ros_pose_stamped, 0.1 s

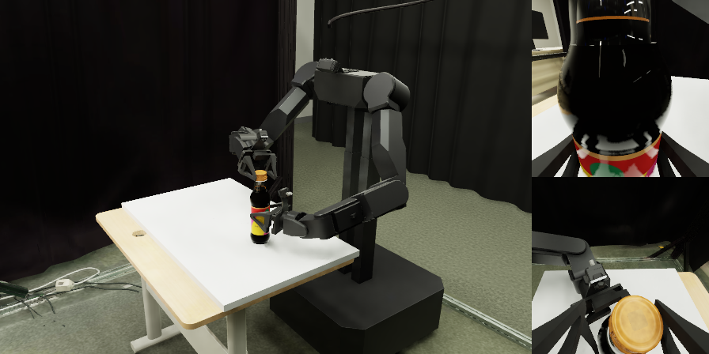R 488 169 223, 14 90 -41, 99 -10 12, 67. L 501 155 98, 41 -91 2, -91 -41 -1, 63. Camera 1218 1257 700, -53 -78 -34, -83 56 0
right_pose: {position: {x: 0.4885, y: 0.1688, z: 0.2231}, orientation: {x: -0.602, y: -0.587, z: -0.435, w: 0.323}}
right_gripper: {position: 0.0669}
left_pose: {position: {x: 0.5009, y: 0.1550, z: 0.0981}, orientation: {x: 0.585, y: -0.381, z: 0.604, w: 0.384}}
left_gripper: {position: 0.0628}

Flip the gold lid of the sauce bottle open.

right_pose: {position: {x: 0.4825, y: 0.1661, z: 0.2335}, orientation: {x: -0.600, y: -0.589, z: -0.437, w: 0.319}}
right_gripper: {position: 0.0662}
left_pose: {position: {x: 0.4988, y: 0.1577, z: 0.0903}, orientation: {x: 0.595, y: -0.381, z: 0.595, w: 0.383}}
left_gripper: {position: 0.0215}
